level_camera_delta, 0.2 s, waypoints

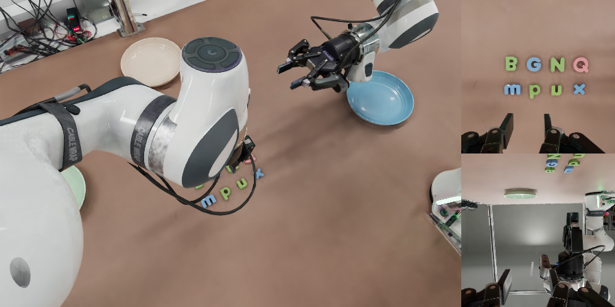R 135 534 443, -87 0 -49, 49 -1 -87, 46. L -11 606 236, -1 100 0, 87 1 49, 37. Camera 759, 0 91 42, 100 -1 0

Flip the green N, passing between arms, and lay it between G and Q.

R500500500500500500501 L501499502500500500501
